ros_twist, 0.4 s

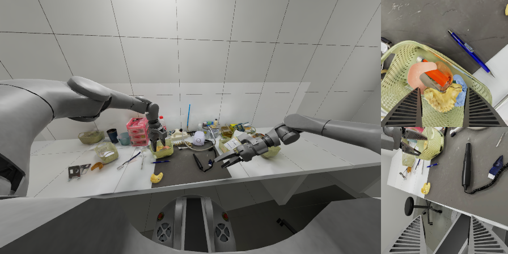R 184 -144 140, 0 81 -59, 25 -57 -78, 80. L 403 258 68, 13 1 -99, -81 58 -10, 79. Base. Camera -244 24 591, 89 0 -47, 0 -100 1

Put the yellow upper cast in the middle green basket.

right_twist: {linear: {x: 0.000, y: 0.000, z: 0.000}, angular: {x: 0.00, y: 0.00, z: 0.00}}
right_gripper: {position: 0.082}
left_twist: {linear: {x: -0.025, y: -0.004, z: 0.097}, angular: {x: 0.03, y: 0.03, z: -0.07}}
left_gripper: {position: 0.081}
cmd_vel: {linear: {x: 0.000, y: 0.000}, angular: {z: 0.000}}
